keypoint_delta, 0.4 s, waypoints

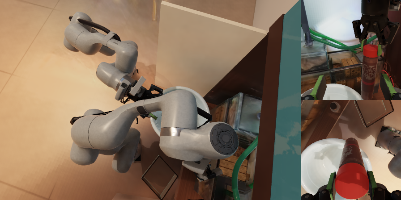R 160 696 16, 0 100 -3, -94 -1 -34, 53. L 55 667 164, 83 6 -55, -55 -2 -84, 88. Camera 1310, 0 95 30, 100 0 0

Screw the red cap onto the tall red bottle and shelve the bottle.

R500537457471499469541502515 L496506513502499502498492494
